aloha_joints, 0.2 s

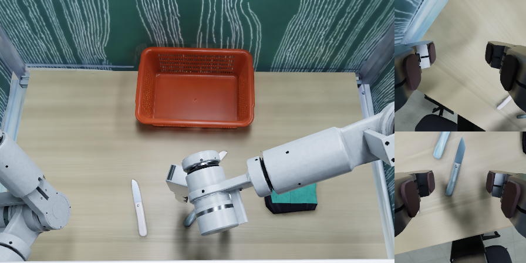R joints 26 102 -13 -98 -71 -73 -58, 341 -60 100, 9 -4 -100, -34 -94 0, 101. L joints 27 103 69 96 -131 147 0, 374 436 115, 0 1 -100, 64 -77 -1, 102. Camera 64 -37 1216, 40 0 -92, -1 -100 0
[0.476, 1.791, 1.211, 1.678, -2.294, 2.565, 0.005, 1.00, 0.447, 1.776, -0.225, -1.719, -1.244, -1.269, -1.006, 1.00]

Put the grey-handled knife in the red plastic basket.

[0.476, 1.791, 1.211, 1.678, -2.294, 2.565, 0.005, 1.00, 0.269, 1.736, -0.170, -1.698, -1.363, -1.345, -0.873, 1.00]
